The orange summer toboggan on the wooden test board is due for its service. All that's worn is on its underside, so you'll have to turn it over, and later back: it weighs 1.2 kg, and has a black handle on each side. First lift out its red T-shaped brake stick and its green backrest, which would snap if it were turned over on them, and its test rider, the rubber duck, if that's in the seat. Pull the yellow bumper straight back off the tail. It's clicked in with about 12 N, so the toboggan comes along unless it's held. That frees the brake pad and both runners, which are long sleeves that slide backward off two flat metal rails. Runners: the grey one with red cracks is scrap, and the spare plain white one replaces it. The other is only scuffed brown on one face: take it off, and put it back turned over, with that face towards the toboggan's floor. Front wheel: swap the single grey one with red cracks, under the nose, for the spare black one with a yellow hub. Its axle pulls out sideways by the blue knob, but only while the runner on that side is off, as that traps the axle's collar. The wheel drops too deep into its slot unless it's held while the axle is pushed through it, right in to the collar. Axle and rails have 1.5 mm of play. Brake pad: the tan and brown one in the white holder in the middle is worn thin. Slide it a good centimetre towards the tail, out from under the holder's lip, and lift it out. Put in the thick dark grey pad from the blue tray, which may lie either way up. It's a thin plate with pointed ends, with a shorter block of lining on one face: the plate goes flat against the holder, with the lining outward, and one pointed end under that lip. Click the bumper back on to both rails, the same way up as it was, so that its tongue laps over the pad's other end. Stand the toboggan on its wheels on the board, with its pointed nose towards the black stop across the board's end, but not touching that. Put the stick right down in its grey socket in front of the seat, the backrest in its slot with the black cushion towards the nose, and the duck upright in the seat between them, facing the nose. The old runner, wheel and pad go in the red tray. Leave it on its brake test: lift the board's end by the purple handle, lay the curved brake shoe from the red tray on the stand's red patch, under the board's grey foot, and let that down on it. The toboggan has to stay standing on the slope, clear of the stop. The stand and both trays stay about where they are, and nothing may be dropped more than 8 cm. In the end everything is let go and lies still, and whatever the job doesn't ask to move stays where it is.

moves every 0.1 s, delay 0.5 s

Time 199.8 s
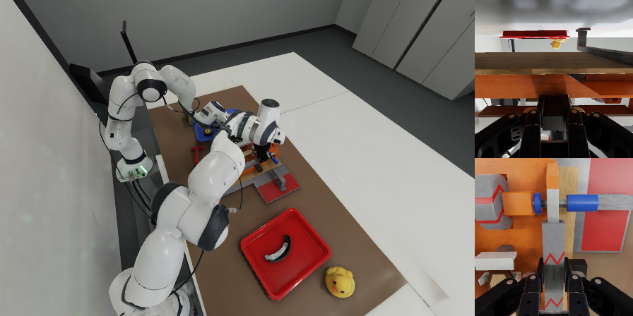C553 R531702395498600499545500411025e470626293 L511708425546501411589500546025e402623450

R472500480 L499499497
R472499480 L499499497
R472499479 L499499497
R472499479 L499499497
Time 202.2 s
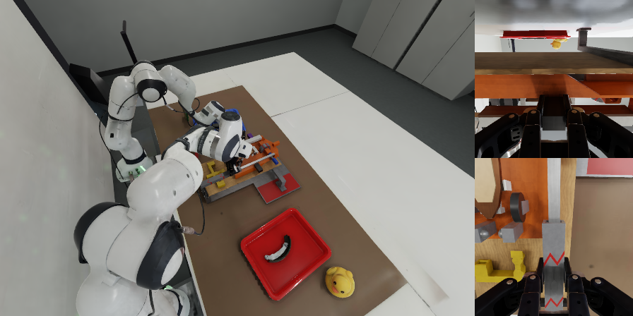C553 R493702375497600498545499411025e448605271 L511708424545501411589500545025e402623450

R484499485503500498490
R485500486503500498490
R487500487503500498490
R487500488503500497490
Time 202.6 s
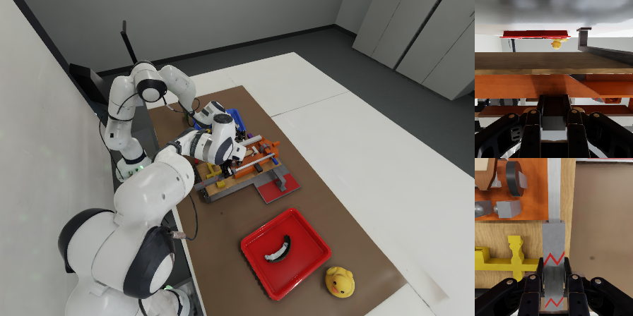C553 R486702372497600498545499411025e444603267 L511708424545501411589500545025e402623450

R488500488503500497490
R487500487503500497490
R487500487503500498490
R490500488503500498490
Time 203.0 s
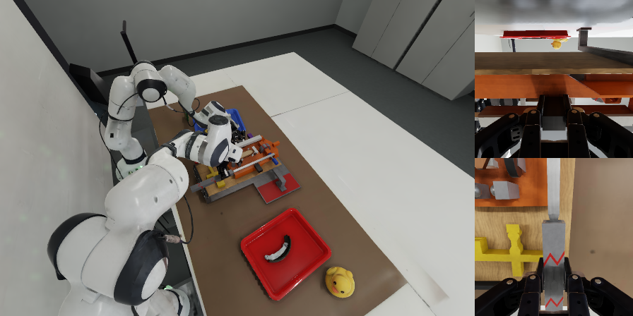C553 R483702370497600498545499411025e441602265 L511708424545501411589500545025e402623450

R493499490503500498490
R495500491503500498490
R495500492503500498490
R495500492503500498490
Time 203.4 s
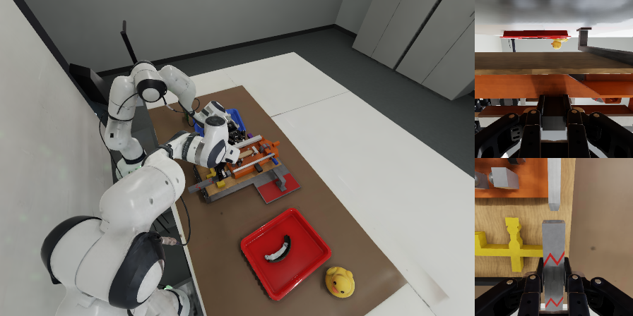C553 R481702369497600497545499411025e440601264 L511708424545501411589500545025e402623450

R496500492503500498490
R496500492503500498490
R496500492503500498490
R496500492503500498490
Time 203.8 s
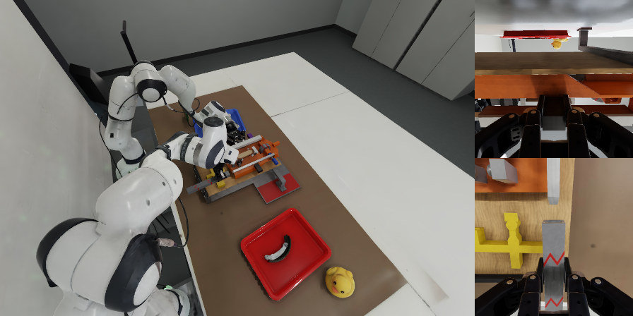C553 R480702368497600497545499411025e439601263 L510708424545500411589499545025e402623450

R496500493503500498490
R496500492502500498490
R496501491
R497502493
R498503494
R499504495
R499504495
R499504495
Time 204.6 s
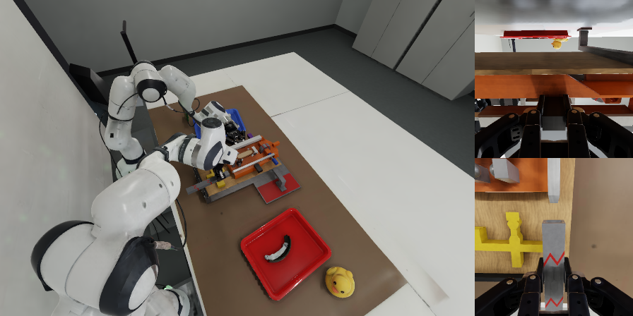C553 R479701368498600500545500411025e438601261 L510708424545500411589499545025e402623450

R499504495
R499504495
R499504495
R499504496
R499502497
R499500498
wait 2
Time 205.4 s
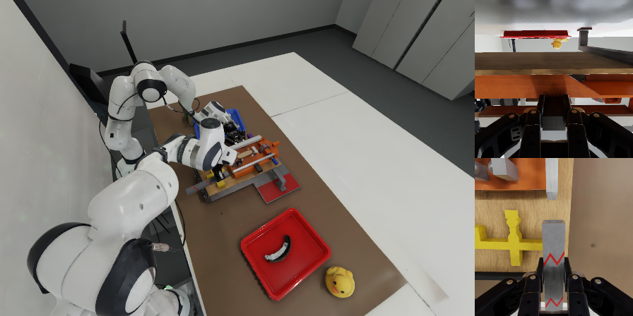C553 R479701367499600500545500411025e437600260 L510708424545500411589499545025e402623450

hold
hold
hold
R501490500 L500500500500500500525
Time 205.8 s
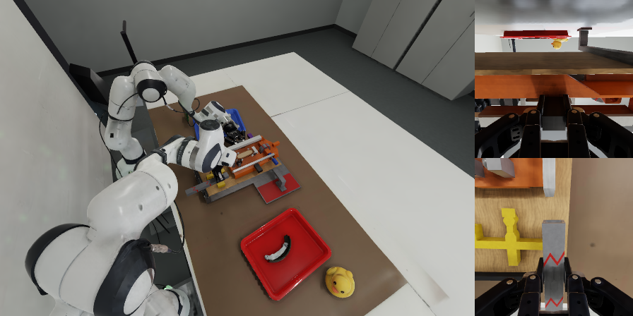C553 R479702366499600500545500411025e437600260 L510708424545500411589499545025e402623450

R500480500 L500499500500500500525
R504473497 L500499500500500500525
R506468494 L501502502500499501516
R517478485499498501490 L502505503
R527489478499496501490 L502507503
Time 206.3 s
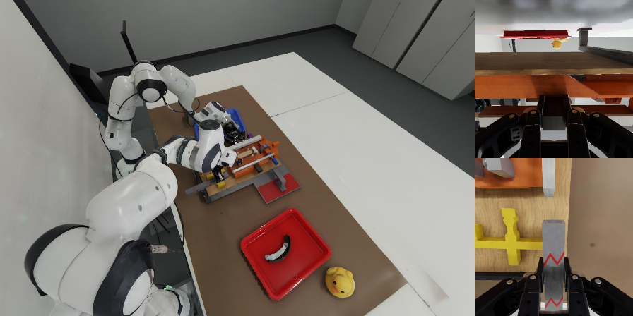C553 R479702366499600500545500411025e437600259 L510708424545500411589499545025e402623450

R527498478498496501490 L502507503
R531507474498495502490 L502507503
R532511471498495502490 L502507504
R535512467498494501490 L503507504
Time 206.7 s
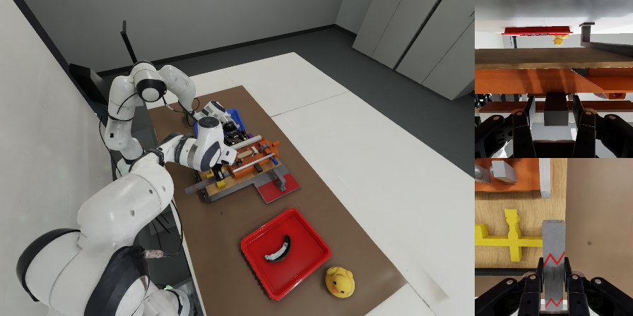C553 R480696365500600501544501410025e435600257 L510706423544499410590499544050e402623450

R526509475499495501490 L503506504
R527508475500495500490 L500505510
R529509475500495500490 L497505516
R534510471500495500490 L494505522
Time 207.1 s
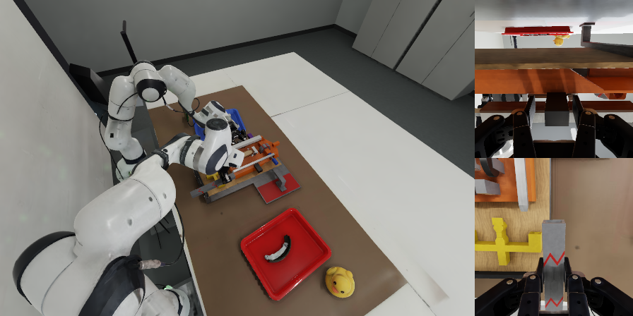C553 R489695358499600501545501411025e435599254 L510706423544499410590499544050e402623450

R528508477500495499490 L494504518
R529509476500495499490 L490503520
R531509475500495499490 L488503521
R535510470500494499490 L486503524
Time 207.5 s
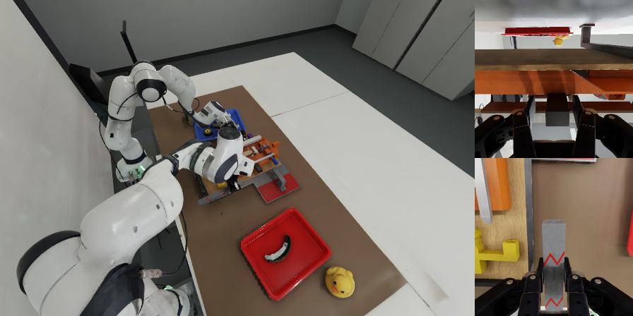C553 R496698352498600500547501412025e436599253 L509706424544499410590499544050e402623450

R529508475499495499490 L489503519
R531509474499495499490 L490504517506501499512
R532509474499494499490 L491505514510501497512
R537511470499493499490 L491505514514502496511
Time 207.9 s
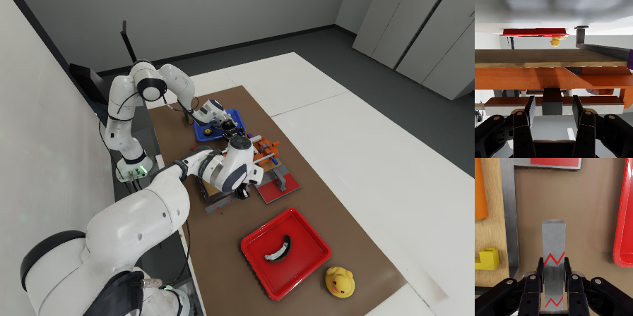C553 R505701344498600501549502413025e436599252 L508707430546499411589500546050e401623452

R531510476498494499490 L494505511512501497500
R533511475498495499490 L494505512513501497500
R535513475498494498490 L494507512515501496500
R540516472498494498490 L493509514517501495500
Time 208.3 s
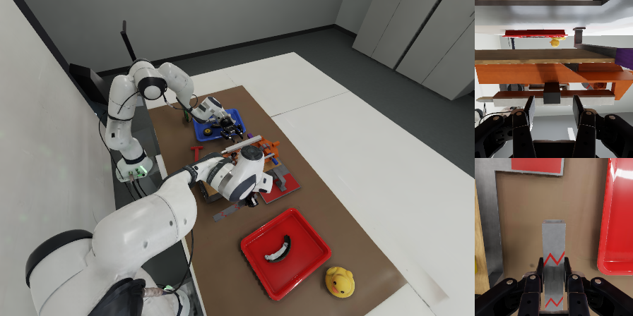C553 R513704337498600501551502414025e437599251 L505707436546501411589497546062e400622454

R534515477497494499490 L494508511514501497500
R536516475496494499490 L494507511514501497500
R538516475496494499490 L493508511516502497500
R544516472496493499490 L493509513518502496500
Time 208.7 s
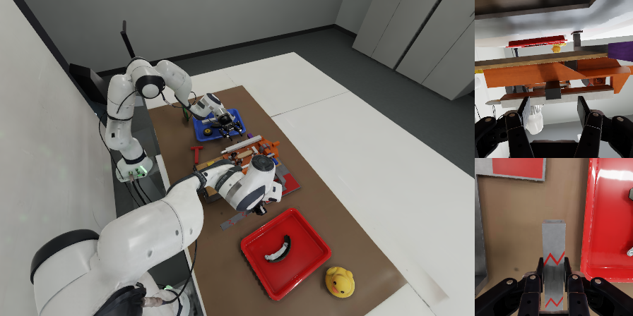C553 R520705329498600503552503415025e439599251 L503707439545508411589487544062e398620453

R537513477496494499490 L495507510514501497500
R540513476496494499490 L495506511514502497500
R542513476496494499490 L493508511515503496500
R547514473496493499490 L493509514518503496500
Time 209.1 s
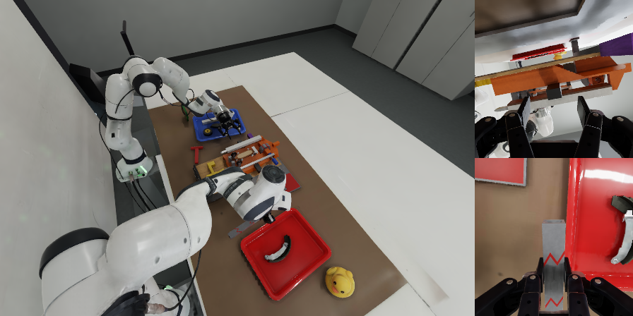C553 R528708322498600503554504416025e441600251 L501708443544517412589477540062e395618453

R541512478496494499490 L495508511514502497500
R542513477496494499490 L495507512514503497500
R544514476496493499490 L494507512515504497500
R547515472496493499490 L493508515517504496500
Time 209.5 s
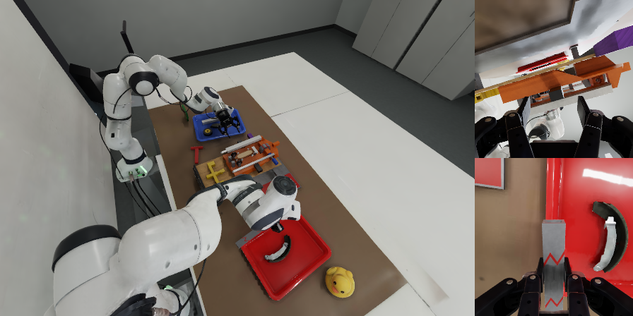C553 R534711315498600503556504417025e444600252 L500708446544524413588469536062e393616452

R540513477496494500490 L495506512514503497500
R542514476496494500490 L495505512514504497500
R543515476496494500490 L494506513516505497500
R547516473497493500490 L493508516518505496500
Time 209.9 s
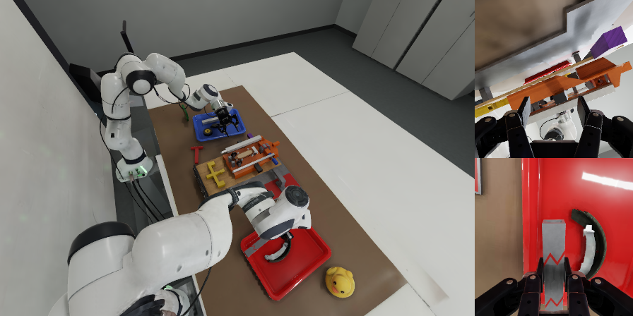C553 R543714308498600503558504418025e448601253 L498709449543533416587461529062e391614451

R539514479497494500490 L496506513514504497500
R540517478497494501490 L495505514515505496500
R541519478498494501490 L493506517518507496500
R536518482498494501490 L494507516517506496500
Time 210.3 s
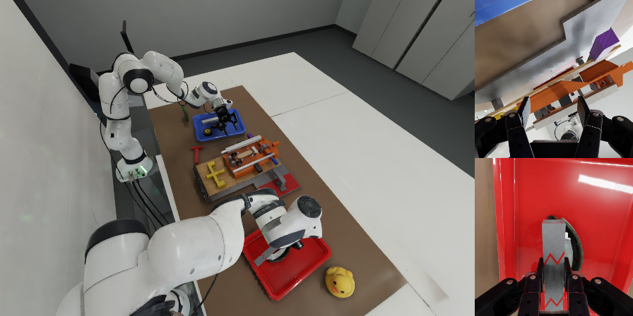C553 R551716301499600503560503420025e452602254 L496710452541541419586454520062e389613451

R531527486498495501490 L493506519519507496500
R525536492498496501490 L491506521521509495500
R518540497499496502490 L490506524523511495500
R514540500499496502490 L489505525524512495500
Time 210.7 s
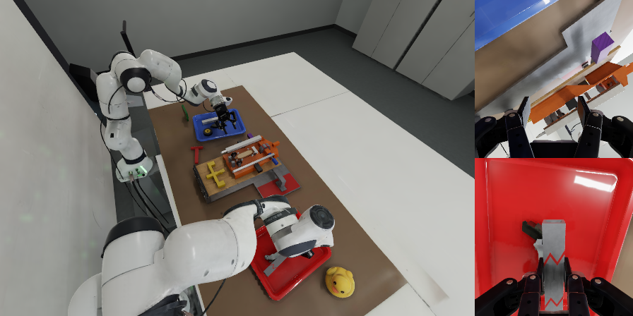C553 R560719293500600501562501421025e458604256 L494711456539550423585448509062e387612450

R512530500499496502490 L490505526524514495500
R511519500499497501490 L490505526524514495500
R510510500500497501490 L490505526524515495500
R510505501500497501490 L490505526524516496500
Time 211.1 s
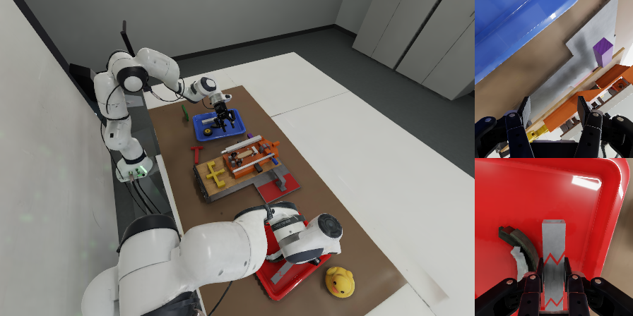C553 R565725288500600500563500422025e463606258 L492713461535561429582443492062e384610449

R509504500500497501490 L490505526523516497500
R509504500500497501490 L491504526523517497500
R509505500500497501490 L491503527523517498500
R509505500500496501490 L491503527522518498500
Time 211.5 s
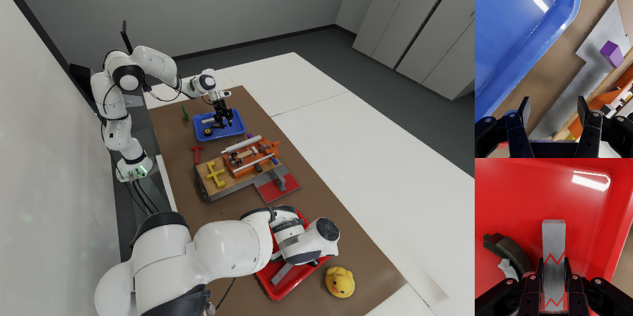C553 R566733288499600500563500423025e467608260 L488714468529574439576443468062e381609448

R508505500499496501490 L491503527522518499500
R508505500499496501490 L491503527521519499500
R508505500499497502490 L492502527521519500500
R508505500499497502490 L492502526520520501500
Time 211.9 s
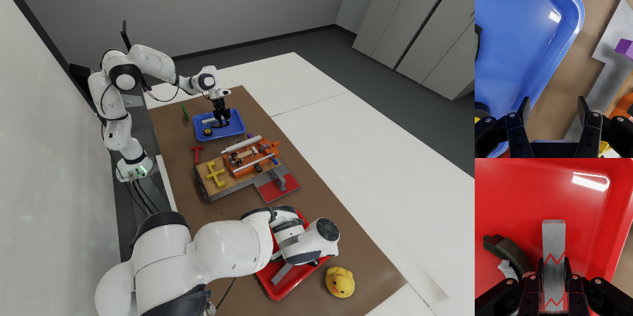C553 R567733288500600500563500422025e467608260 L484716475522585452567451444062e379607447

R508505500499497502490 L492501526520520501500
R508505500499497502490 L493501527520520502500
R508505500499497502490 L493501526519520503500
R507505500499497502490 L494502525519521503500
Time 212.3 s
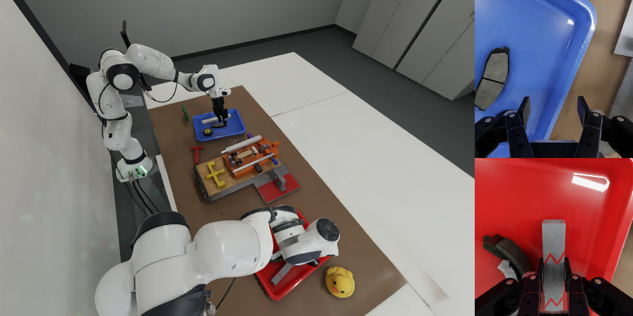C553 R567733288500600500563500423025e467608260 L480718482515593466554464424062e378607446

R505505500499497502490 L496505522516518503500
R503504501 L498508519513515502500
R501502501 L499508515510511502500
L502509512507508501500
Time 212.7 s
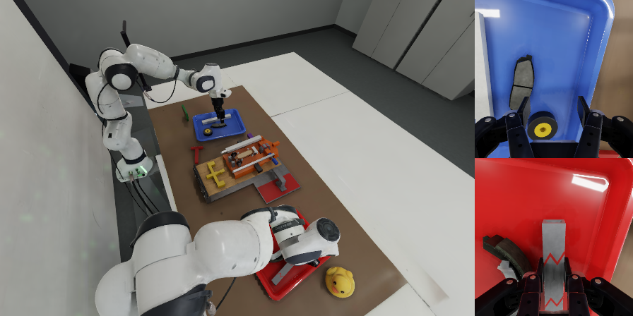C553 R567732288500600500564500423025e468608260 L476719490506599484535483408062e377606445

L505509510505505500500
L507510509504503499500
L508511509504502499500
L509512509504501499500
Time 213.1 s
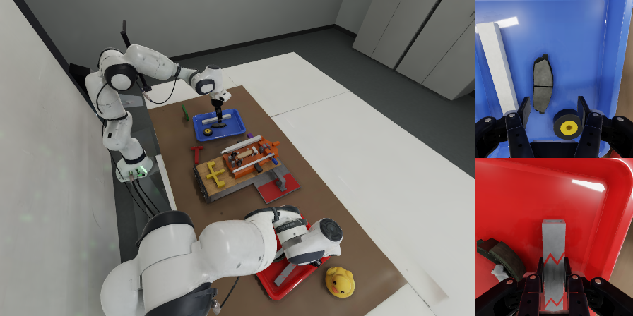C553 R569734288499600500565500424025e470609261 L473721494500600494522494403062e377606445

L509512509504501499500
L510509509504501499500
L510507509504501499500
L511505508503501499500
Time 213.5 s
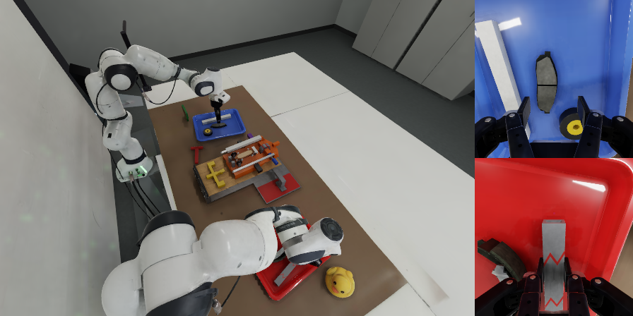C553 R569734288498600500565501424025e470610261 L472723495499600496517497402062e377606445

L511503508503501499500
L511503508503501499500
L511503508503501499500
L511503508503501499500
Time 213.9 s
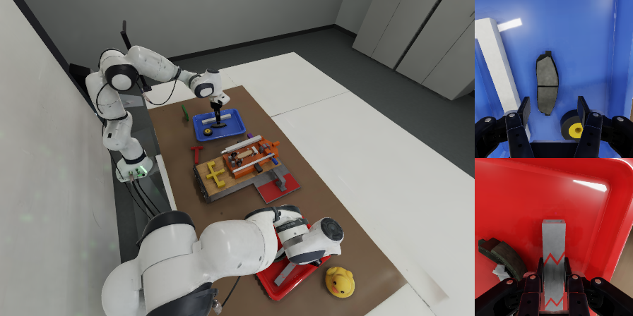C553 R569734288498600500566501425025e470610261 L471725495500600497517497402062e378607445

L511503508503501499500
L511503508503501499500
L510503507
L508502506
L506501505
L504499504
L502499503
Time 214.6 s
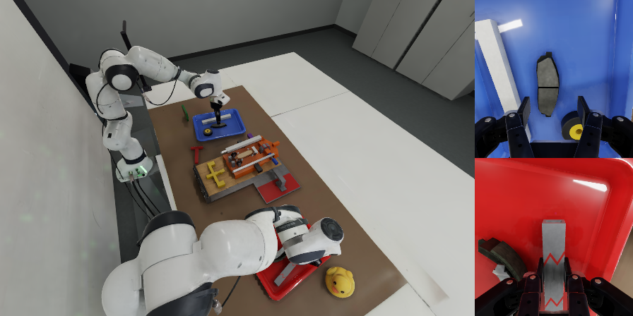C553 R569734288498600500566501425025e470610261 L472726496500600498517498401062e378607445

L500498502
L499498501
L499498500
L499498500
